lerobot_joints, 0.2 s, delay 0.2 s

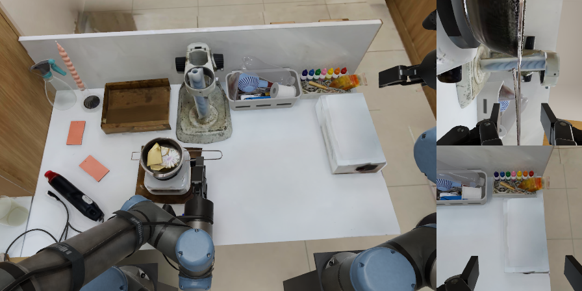R joints -72 -54 -113 -78 83 16, 369 -363 401, 45 1 -89, -1 -100 -2, 87. L joints -126 -82 -152 -134 -122 82, 316 84 139, 99 -6 -11, 11 5 99, 45. Camera -31 48 954, 44 -2 -90, -6 -100 -1
{"right_j1.pos": -72.4, "right_j2.pos": -53.8, "right_j3.pos": -112.8, "right_j4.pos": -77.6, "right_j5.pos": 83.0, "right_j6.pos": 15.7, "right_grip.pos": 100, "left_j1.pos": -126.3, "left_j2.pos": -82.2, "left_j3.pos": -151.6, "left_j4.pos": -133.6, "left_j5.pos": -122.3, "left_j6.pos": 81.9, "left_grip.pos": 51}

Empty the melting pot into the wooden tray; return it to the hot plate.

{"right_j1.pos": -72.4, "right_j2.pos": -53.8, "right_j3.pos": -112.8, "right_j4.pos": -77.6, "right_j5.pos": 83.0, "right_j6.pos": 15.7, "right_grip.pos": 100, "left_j1.pos": -124.5, "left_j2.pos": -88.7, "left_j3.pos": -154.0, "left_j4.pos": -118.8, "left_j5.pos": -121.0, "left_j6.pos": 85.1, "left_grip.pos": 50}
